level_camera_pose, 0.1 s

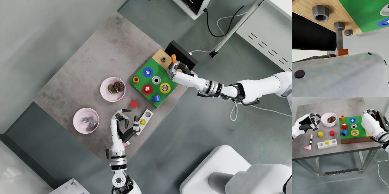R 123 865 293, -32 48 82, -95 -9 -31, 16, tips -38 130 188, -45 166 207, -50 121 152, -70 125 143, -91 131 136. L -51 809 64, 65 -27 71, -71 12 70, 24, tips 22 99 201, 22 159 213, 33 118 159, 55 122 155, 77 127 151. Camera 1001, 0 99 16, 100 0 0
R531716323468548582405491469016t500500500i500500500m500500500r500500500l500500500 L487702266565473571429512570024t500500500i500500500m500500500r500500500l500500500

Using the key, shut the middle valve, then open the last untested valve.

R530717322483548586401490486000 L487702266565473571429512570030i500499500
